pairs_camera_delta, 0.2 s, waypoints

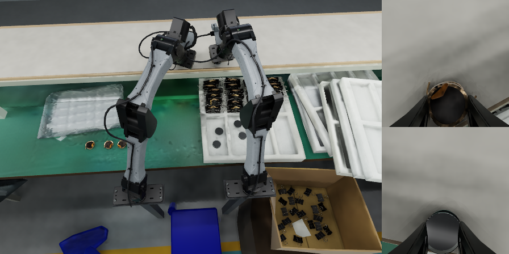R 112 -289 885, -14 -4 99, 96 -24 13, 33. L -17 -279 884, 24 -13 96, 93 32 -18, 41. Camera 918, 0 -48 -88

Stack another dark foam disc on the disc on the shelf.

R: position x=-1 y=-3 z=+0 rotation rx=+0.8 ry=-0.3 rz=+0.1 grip=-5 | L: position x=+1 y=-1 z=+3 rotation rx=+0.6 ry=+0.1 rz=+0.0 grip=-6
